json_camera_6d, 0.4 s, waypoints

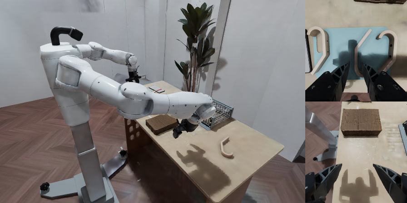R 163 180 918, -23 62 75, 84 -26 47, 88. L -161 -124 1532, 9 93 35, -84 26 -47, 31. Camera 688, 0 -87 -49
{"right": {"position": [0.163, 0.180, 0.918], "rotation": [-0.489, -0.741, 0.460, 0.841, -0.260, 0.475], "gripper": 0.088}, "left": {"position": [-0.161, -0.124, 1.532], "rotation": [0.530, 0.254, -0.809, -0.843, 0.264, -0.469], "gripper": 0.031}}

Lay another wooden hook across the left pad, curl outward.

{"right": {"position": [0.163, 0.180, 0.918], "rotation": [-0.489, -0.741, 0.461, 0.841, -0.259, 0.475], "gripper": 0.089}, "left": {"position": [-0.153, -0.089, 1.533], "rotation": [0.521, 0.255, -0.815, -0.849, 0.255, -0.463], "gripper": 0.018}}
